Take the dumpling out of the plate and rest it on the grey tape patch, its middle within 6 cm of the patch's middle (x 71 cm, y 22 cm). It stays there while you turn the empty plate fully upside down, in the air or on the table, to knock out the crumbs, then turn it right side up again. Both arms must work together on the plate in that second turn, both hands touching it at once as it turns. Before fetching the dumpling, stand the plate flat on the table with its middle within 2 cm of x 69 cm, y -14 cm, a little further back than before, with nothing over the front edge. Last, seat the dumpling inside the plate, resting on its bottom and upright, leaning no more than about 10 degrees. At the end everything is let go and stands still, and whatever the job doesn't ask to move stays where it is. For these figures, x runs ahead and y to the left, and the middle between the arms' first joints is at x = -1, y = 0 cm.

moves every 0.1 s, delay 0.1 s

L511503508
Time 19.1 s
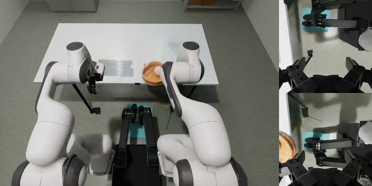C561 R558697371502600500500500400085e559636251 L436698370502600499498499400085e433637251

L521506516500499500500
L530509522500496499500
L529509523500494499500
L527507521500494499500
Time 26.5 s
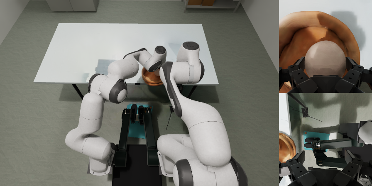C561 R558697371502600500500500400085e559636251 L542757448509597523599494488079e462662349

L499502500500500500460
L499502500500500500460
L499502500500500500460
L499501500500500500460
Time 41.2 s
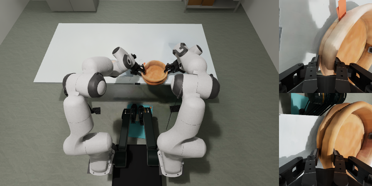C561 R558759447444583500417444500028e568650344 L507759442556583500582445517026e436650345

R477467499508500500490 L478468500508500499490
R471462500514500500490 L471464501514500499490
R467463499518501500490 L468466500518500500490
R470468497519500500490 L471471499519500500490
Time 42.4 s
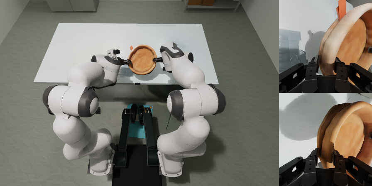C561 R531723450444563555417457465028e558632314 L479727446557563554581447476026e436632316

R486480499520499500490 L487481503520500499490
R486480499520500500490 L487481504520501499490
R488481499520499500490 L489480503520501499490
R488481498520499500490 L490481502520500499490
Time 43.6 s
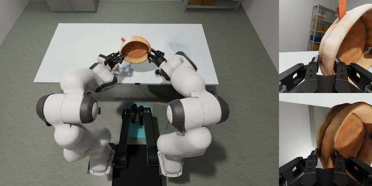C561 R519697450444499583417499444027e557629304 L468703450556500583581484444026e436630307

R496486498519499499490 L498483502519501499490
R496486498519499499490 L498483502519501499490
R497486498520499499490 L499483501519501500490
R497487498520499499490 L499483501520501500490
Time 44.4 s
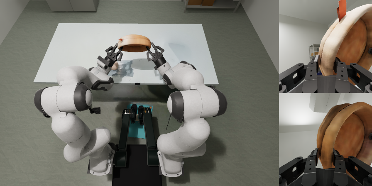C561 R518682448445454570416529454027e558632314 L467687452556455569581516444026e427634319

R499490499520499498490 L501485501519501500490
R500490499519499498490 L501485500519502500490
R500490499519499498490 L502485500519502501490
R500490499519499498490 L502485500520502501490
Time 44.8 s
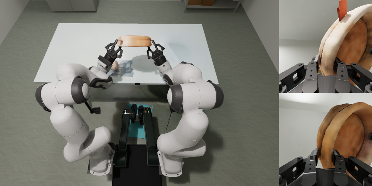C561 R518676447445436555416541464027e560636324 L467680452556437554582531451025e422639329

R501491500520499499490 L503485500520501501490
R501491500520499498490 L503486500520501501490
R501492500519499498490 L503487499519501501490
R501491500519499498490 L503487499519502501490
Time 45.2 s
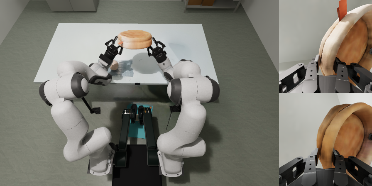C561 R519670447446424534416550478027e561642334 L468672452556424534582544463025e417647338

R501492499519500498490 L503487499519502501490
R501492500520499498490 L503488499519502501490
R502493500520499498490 L504488498519501501490
R501493501520499498490 L503488499519501502490
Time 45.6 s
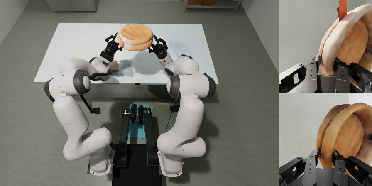C561 R520665446445417512416554493027e562649343 L469666452556418512582552476025e416654346

R499498501511500498490 L501495500511502502490e507513513
R498503502503500498490 L500501500503502501490e506505506
R499504500 L500504498
L501502497
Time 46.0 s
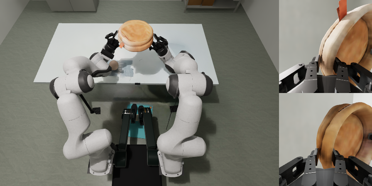C561 R520663446446416501416554500027e563654348 L469663452556417500582555483024e418659351

L500502498
R498502501 L500503498
R499502501 L501503498
L501502498
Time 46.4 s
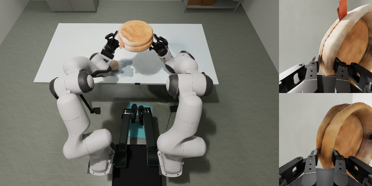C561 R520664446445417501417555500027e563654348 L469663452556417500582555483024e418659351

L502501499
L501501499
L501501499
R498505502492500499490 L500507499492501501490
R497510503484500499490 L499514500484501501490
R497511501479500499490 L498517498479500500490
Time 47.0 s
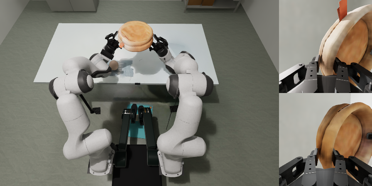C561 R520666447444418506417556495028e563652346 L469665453557418506581554478024e418657349

R497509501480501500490 L499515497480500500490
R497509504480501500490 L499515500480500500490
R497511504480501500490 L499516500481501500490
R497511504480501500490 L499516499481500500490
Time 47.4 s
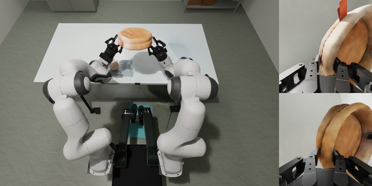C561 R519671447443423530418553479028e562644337 L468672453557423530581546463024e418648341

R497510504480500500490 L500516498481500499490e512481479
R498511504481500500490 L500516498481500500490
R497511505481500500490 L500516498481501500490
R498512505481501500490 L500517499481501500490
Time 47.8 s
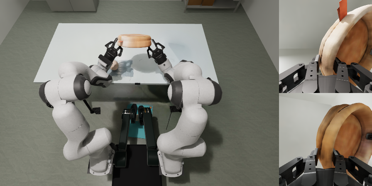C561 R518676448443435550418545465028e561638328 L467679454556434550581534452024e422641332

R497512505480501500490 L500517499480501499490
R498512505481501500490 L501516498481501499490
R499513506481501500490 L502516498481501499490
R499513506481500500490 L502516498481501499490
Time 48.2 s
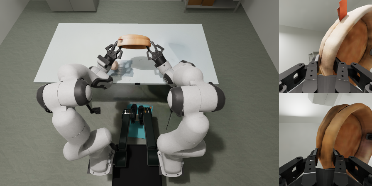C561 R517683450443452567418533454028e559633318 L466687455557451566581519445024e426636324

R499514506481500500490 L503517498480501499490
R500514506481501500490 L503516497481501499490
R500515507481501500490 L504517498481501499490
R501515507481501500490 L504517498481501499490
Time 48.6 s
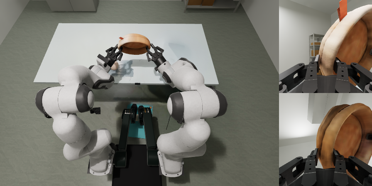C561 R517689451443473578418519446028e558631311 L466694455556472578581502442024e430633317

R501515508481500500490 L505516499481501499490
R502515508481500501490 L506516499481502499490
R503516508481500500490 L506517499481502499490
R503517508481500500490 L507517499481501499490
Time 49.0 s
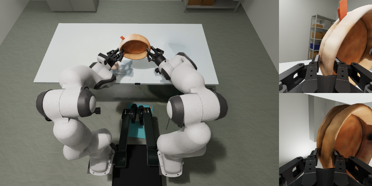C561 R518697453443496582418503443028e557630308 L467702455557495582581486443025e433631313

R503517508481500500490 L507517499481501499490
R504518509481500501490 L508517500481501499490
R504519509481499501490 L508518501480501499490
R506520509481499501490 L510518501480501498490
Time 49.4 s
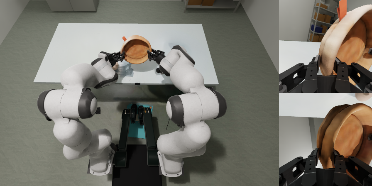C561 R521704455444519580417488445027e556630309 L469710455557518580581471449025e434631313

R507520509481500501490 L511518501480501498490
R507521508480500501490 L511518502481500498490
R507522508480499500490 L511519502480500499490
R508522507480499501490 L512518503480500499490
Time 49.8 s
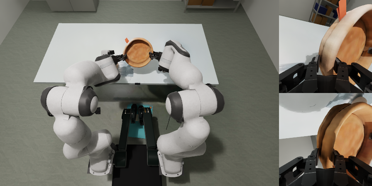C561 R524712457444540572417473451027e556632314 L473718455557540572581457460025e435633316

R509522506480499501490 L513518502480501499490
R510523505479499501490 L514519502480501499490
R510523506479499501490 L515519502480500499490
R512524506479499501490 L516519503480500499490
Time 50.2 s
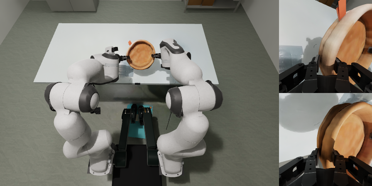C561 R529721459444559558417461461026e558634320 L478726456557559558581448473025e435635322

R513524505479499501490 L517520503480500499490
R514525504479499501490 L518521503480501499490
R515525504479500502490 L519521503480501499490
R517526504479500502490 L521522503480500499490
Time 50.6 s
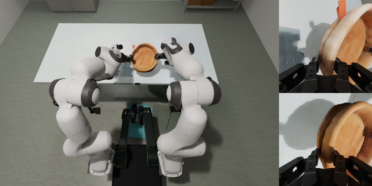C561 R536730461444573539417451473026e560639329 L485734456557572539581442489025e435639330

R519526505479500501490 L523523504480500499490
R520526505481499501490 L524524504482500499490
R520527505482500501490 L524524505483501499490
R514521503486500502490 L518519504488500499490
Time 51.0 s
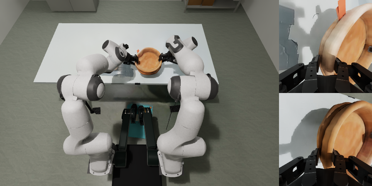C561 R546741462445581519417446488026e563647340 L494743457557580518581441505025e437646340

R514521503488500502490 L518520504490500499490
R513522501490500502490 L518521502491500499490
R515524500489500502490 L519524502491501500490
R510517502493500502490 L514517504494500499490
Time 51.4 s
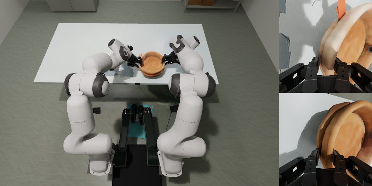C561 R553751463444583506417445496026e566655349 L502752457557582506581443514025e439653348

R504512501495500502490 L508513502496500499490
R501510499497500502490 L505511501
R503513498497500502490 L507514500498500499490
R503511499497500502490 L507512501
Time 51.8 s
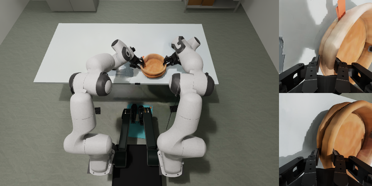C561 R557757464444583502417444499026e568661353 L506757458557582501581444517025e441658352

R501507499497500502490 L505509501
R498506499 L503507501
R498507499 L503508501
R499508498 L503509501
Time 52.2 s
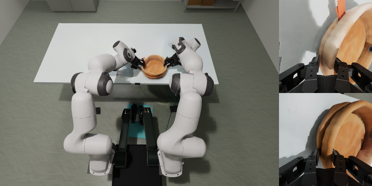C561 R558760464444583500417444499026e569663355 L507761458557582501581444517025e442660353

R499507499 L503509502
R498505499 L502506501
R497502499499500502532 L501504501500500499533
R497502498499500502532 L501504501499500499533
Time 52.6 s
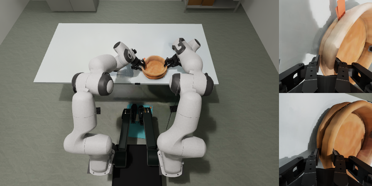C561 R559762464445583500417445500026e569664355 L508762458557582501581444517025e443661354

R497502498499500502532 L501503501499500499533
R496502498499500502523 L502502501500500499526
R494502498499500502514 L503502500500500500517
R496501498499500501505 L502503499500500500508
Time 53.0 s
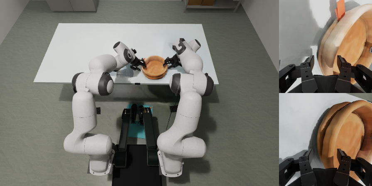C561 R559762464444583500417444500055e569664355 L508763458557582500581444517053e443661354

R498500498
hold
hold
hold
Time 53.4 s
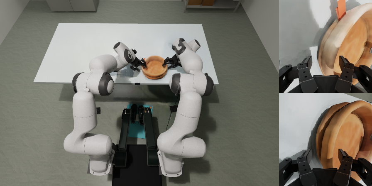C561 R558763464443582500418443501058e569664356 L508763458557582500581444518058e443661354

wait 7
R508488501 L492489500
R516477501 L485478500
R527461500 L472465499
R532456499 L465461498501501502500
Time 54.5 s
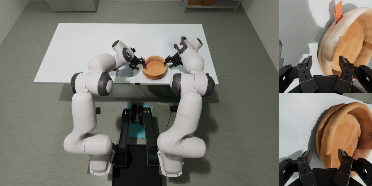C561 R562756464443582500418443501058e570663354 L504758459557582501581444517058e442659352

R527463500 L464471500503502506527
R520472500 L467481501505503509527
R514481500 L474489501505503509525
R513483501 L470491502507503511516
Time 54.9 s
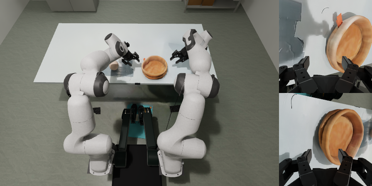C561 R572742464443582500418443501058e574661352 L490746460551586503585449512073e439652347

R514482500 L465491504508503513507
R510488500 L473493502506502510500
R505496500 L474497502506503510500
L469500505507504512500
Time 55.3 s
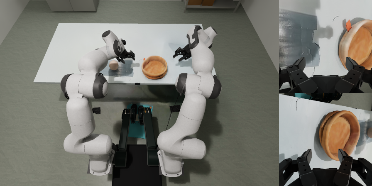C561 R577735464443582500418443501058e576661352 L479743462538592510592462503085e439648343

R500502501 L472499504506502510500
L472498503506503509500
L468500504508504512500
L471502503506502510500
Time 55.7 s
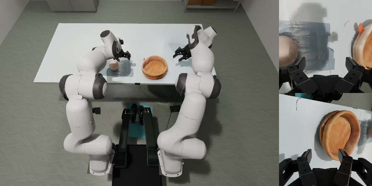C561 R577735464443582500418443501058e576661352 L467742464525595518597476495084e439646341

L473503501505502509500
L471504502506503509500
L468505503506502509500
L475506500504502506500
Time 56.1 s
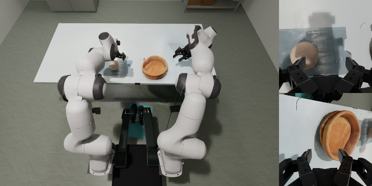C561 R577736464443582500418443501058e576661352 L454744466513596526599489490084e439645339

L482505500502501503500
L485505500
L485504500501500501500
L491503501
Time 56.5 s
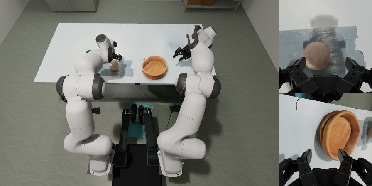C561 R577736464443582500418443501058e576661352 L447746466509595528599494488084e438645339

L495503500
L495503500
L492503500
L491504500
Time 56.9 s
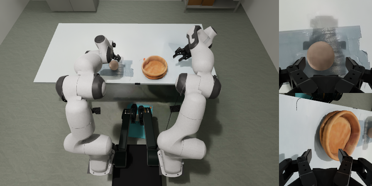C561 R577736464443582500418443501058e576661352 L444747467509595529599494488084e437645339

L493504500
L495503500
L497501500
hold
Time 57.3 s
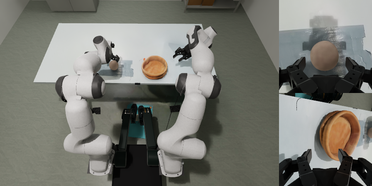C561 R577736464443582500418443501058e576661352 L442749467509595529599494488084e436646340

hold
hold
L500510503
L500520506
L500518506500500501500
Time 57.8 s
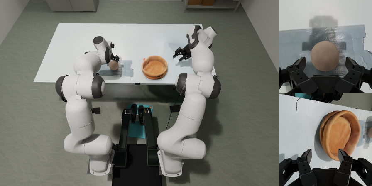C561 R577736464443582500418443501058e576661352 L442751467509595529599494488084e436646341

L501514504
L501509501
L500513501
L499515502
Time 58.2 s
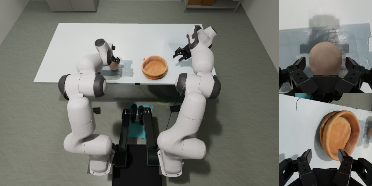C561 R577736464443582500418443501058e576661352 L442757468508595529599495488084e437649344

L501510501
L501506500
L501505500
L500507501
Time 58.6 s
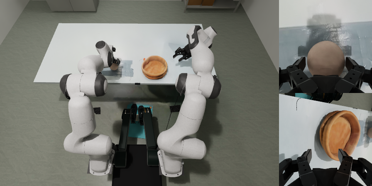C561 R577736464443582500418443501058e576661352 L442761468508595529599495488084e437651346

L500507501
L500506501
L500504500501500501460
L500502500501500501460
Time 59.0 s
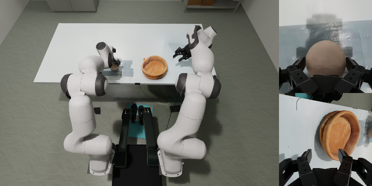C561 R577736464443582500418443501058e576661352 L442763469508595529599495488083e437652347

L499501500500500500460
L498502499499500500460
L499502499499500500460
L499503499500500500460
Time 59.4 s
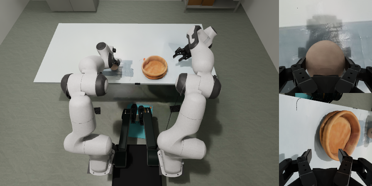C561 R577736464443582500418443501058e576661352 L442763469508595529599495488074e437652347

L499502499
L499502499
L499502499
L499502499
L499502499
L499502499
L499502499
L499502499
L499502499
L499502499
L499502499
L499502499
L501488499
L503474499
L517458499
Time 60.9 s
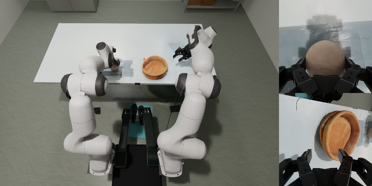C561 R577736464443582500418443501058e576661352 L442761469508595530599495488074e438651346

L531452498
L539467498
L535481498
L530489499
